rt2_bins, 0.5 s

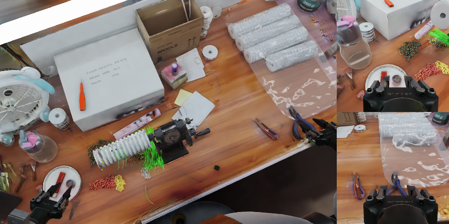R 229 -481 54, 71 -6 -71, -8 -100 0, 47. L 352 299 51, 54 -45 -71, -64 -77 0, 35. Camera 118 60 1018, 32 -14 -94, -40 -92 0

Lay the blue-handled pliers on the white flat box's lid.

0 128 128 128 128 128 128 134 126 129 138 128 128 128 165
